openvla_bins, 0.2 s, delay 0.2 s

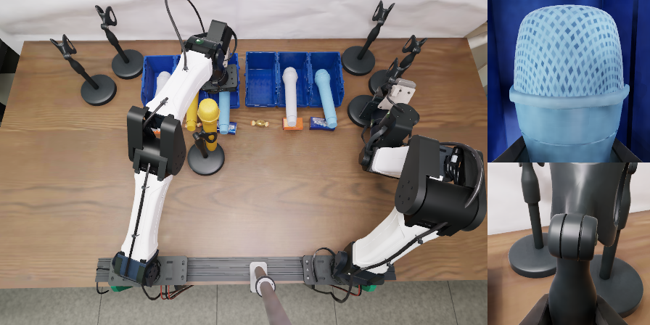R 392 -197 757, 28 -82 50, 96 27 -10, 24. L -58 -236 846, 15 4 99, 99 -5 -14, 37. Camera 791, -1 -30 -95

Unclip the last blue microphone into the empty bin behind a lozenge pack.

128 128 128 128 128 128 0 128 128 129 128 128 128 0
